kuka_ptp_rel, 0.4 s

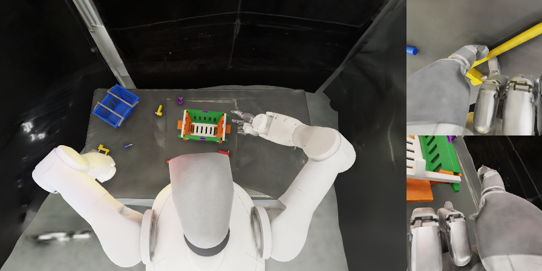R joints 119 -36 -69 92 71 -8 -14, 504 -155 121, 44 86 -25, 24 16 96, 68, tips -58 -55 201, -55 -138 201, -25 -77 96, -5 -80 91, 13 -87 82. L joints 113 -46 -93 95 -12 -43 -20, 341 508 7, 3 -2 -100, 32 95 -1, 8, tips -40 87 191, -40 102 191, -25 77 98, -4 79 93, 14 85 83. Camera 47 2 1210, 32 -1 -95, -3 -100 0

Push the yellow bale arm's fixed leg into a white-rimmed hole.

R: GRIP(70.5)
L: PTP_REL {A1 3.49, A2 0.13, A3 -2.17, A4 2.07, A5 -0.32, A6 0.36, A7 -0.39}
L: GRIP(0.0)
